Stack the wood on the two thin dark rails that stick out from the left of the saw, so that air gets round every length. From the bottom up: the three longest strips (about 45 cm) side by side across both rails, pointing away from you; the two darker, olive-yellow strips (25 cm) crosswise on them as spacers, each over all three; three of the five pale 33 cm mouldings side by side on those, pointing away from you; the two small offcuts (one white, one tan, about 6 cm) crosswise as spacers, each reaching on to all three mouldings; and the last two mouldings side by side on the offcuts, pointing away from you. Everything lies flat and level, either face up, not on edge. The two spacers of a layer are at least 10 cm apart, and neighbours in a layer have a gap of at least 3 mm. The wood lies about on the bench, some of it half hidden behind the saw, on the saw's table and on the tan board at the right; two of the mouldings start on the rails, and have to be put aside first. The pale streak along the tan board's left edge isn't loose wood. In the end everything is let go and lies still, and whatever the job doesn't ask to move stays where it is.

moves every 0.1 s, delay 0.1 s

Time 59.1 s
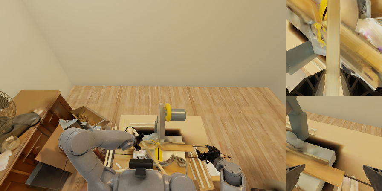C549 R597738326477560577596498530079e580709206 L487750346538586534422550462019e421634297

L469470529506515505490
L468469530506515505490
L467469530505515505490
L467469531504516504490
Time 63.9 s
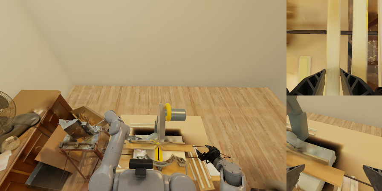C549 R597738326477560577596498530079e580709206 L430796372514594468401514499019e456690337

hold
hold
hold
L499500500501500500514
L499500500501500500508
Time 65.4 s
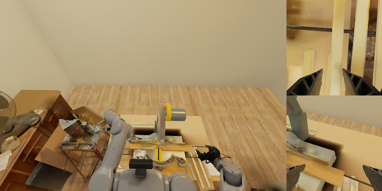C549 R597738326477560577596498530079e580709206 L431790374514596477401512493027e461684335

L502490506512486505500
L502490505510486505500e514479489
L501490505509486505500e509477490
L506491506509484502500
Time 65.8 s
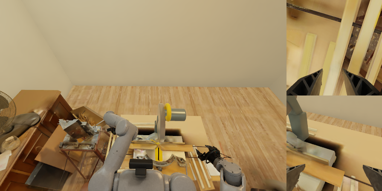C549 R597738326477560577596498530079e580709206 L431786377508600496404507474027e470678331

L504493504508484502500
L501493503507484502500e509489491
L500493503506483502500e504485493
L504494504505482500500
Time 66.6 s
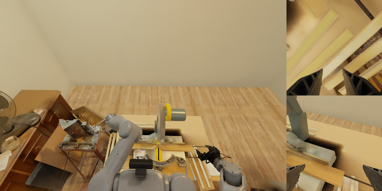C549 R597738326477560577596498530079e580709206 L432781381500599516428511431027e476670325

L502497502502481499500
L502497501501482499500e487483499
L501497501501482500500e481479500
L504497502502481498500
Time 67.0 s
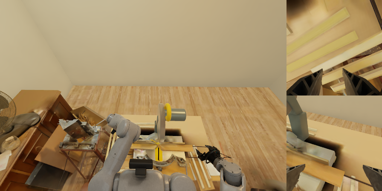C549 R597738326477560577596498530079e580709206 L432780382495598518450513414027e473665324

L504498501501482498500
L502499500500482499500e481487502
L502499501500482499500e476485503
L505498502500481497500
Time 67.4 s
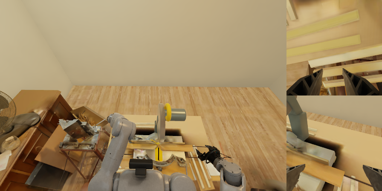C549 R597738326477560577596498530079e580709206 L432779382491598517475515404027e467660324

L503499501500481498500
L502499501500482499500
L502500500499482499500e481494503
L502500500500482500500e479494504
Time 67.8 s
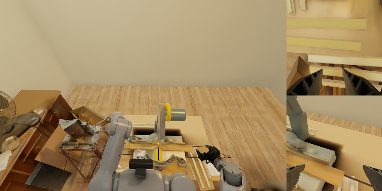C549 R597738326477560577596498530079e580709206 L433778383488598515502515401027e462658325

L504499500500481499500
L503500499499489499500
hold
L501502499
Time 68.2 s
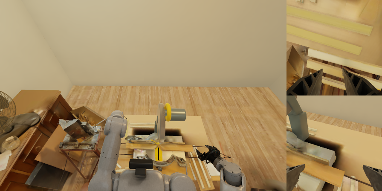C549 R597738326477560577596498530079e580709206 L433778383486598512522515404027e458656326

hold
hold
L500501498
L500501498
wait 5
L504503503502499499500e499501501
L515509514505495496500e495506505
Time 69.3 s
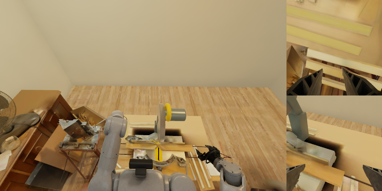C549 R597738326477560577596498530079e580709206 L433778383486598512522515404027e457657326

L528517527509490493500e490513511
L538522537512484490500e486520515
L541525539512478488500e482527518
L537526537510472488500e479532519
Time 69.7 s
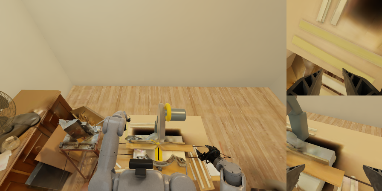C549 R597738326477560577596498530079e580709206 L444785395492597524543525413027e453663330

L529526531506466488500e476537518
L518526520501463489500e475539516
L507526509496463490500e474540512
L498525498491464491500e474540509
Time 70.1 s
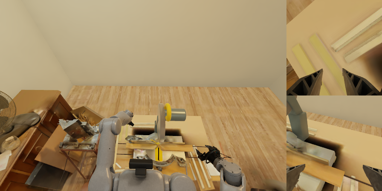C549 R597738326477560577596498530079e580709206 L453795406493596527582521447027e443677336

L493523490488467491500e475537506
L491520486487472492500e478533503
L489516484488478493500e482528500
L491511487490484495500e486520499
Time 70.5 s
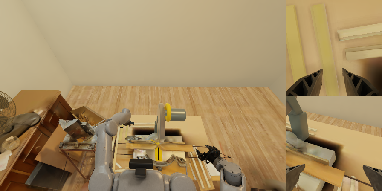C549 R597738326477560577596498530079e580709206 L450804401496600507599505487027e434691338

L494506493494491497500e492513499
L499502499498496498500e496505500
hold
hold
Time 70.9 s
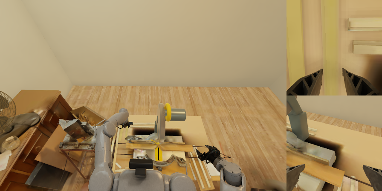C549 R597738326477560577596498530079e580709206 L449806398501600499600499498027e431696338

hold
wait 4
L499502500501500501516
L499503500500500500516
L500504499500500500510
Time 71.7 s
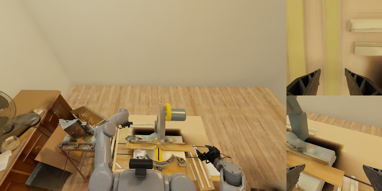C549 R597738326477560577596498530079e580709206 L449806398500600500600500499037e431696338

L500504501
L500504500e495508499
L500504500e494509499
L501505500
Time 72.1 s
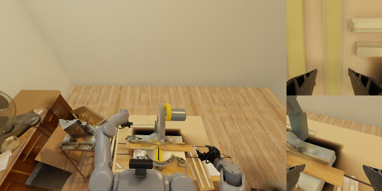C549 R597738326477560577596498530079e580709206 L448808398499600500600501498042e430698337

L500504500
L500504500
L501504500
L501504500
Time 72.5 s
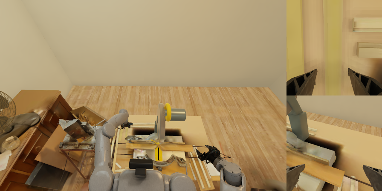C549 R597738326477560577596498530079e580709206 L448809398500600500600500499042e429700337

L501504500
L501503501
L501503501e497507499
L501503501e497507499
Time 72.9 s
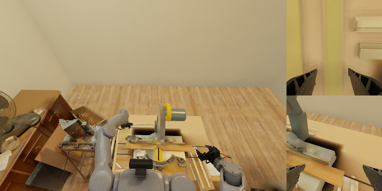C549 R597738326477560577596498530079e580709206 L448811398500600500600500499042e430701337

L501503499
L499502500
L499502500
L500503500
